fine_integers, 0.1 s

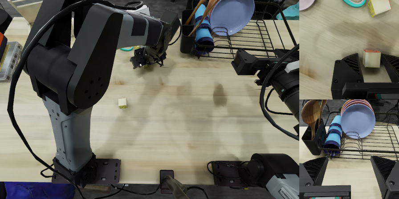R 309 -244 221, 97 1 -25, 1 -100 0, 92. L 427 79 20, 41 22 -88, 44 -90 -1, 51. Camera 20 56 526, 41 1 -91, 2 -100 0
30859,-24421,22122,-24797,-121,-19110,9243,42666,7942,2018,-28606,-6663,-7057,5130

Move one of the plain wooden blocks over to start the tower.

30867,-24423,22148,-24785,-121,-19137,9240,42606,7703,1635,-28772,-6485,-7038,4408
